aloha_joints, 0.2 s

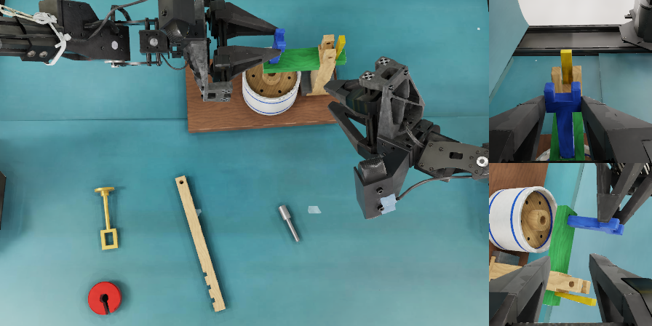R joints 0 -16 54 -95 33 40, 112 -113 187, 54 70 -46, 46 21 86, 25. L joints 31 18 31 37 -49 -22, 199 -33 178, 8 -99 -11, -100 -7 -3, 25. Camera -157 4 837, 27 0 -96, 0 -100 0
[0.537, 0.317, 0.538, 0.652, -0.848, -0.385, 0.39, 0.005, -0.288, 0.938, -1.663, 0.576, 0.699, 0.39]

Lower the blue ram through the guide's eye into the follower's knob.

[0.542, 0.361, 0.573, 0.587, -0.987, -0.311, 0.00, 0.005, -0.288, 0.938, -1.663, 0.576, 0.699, 0.40]
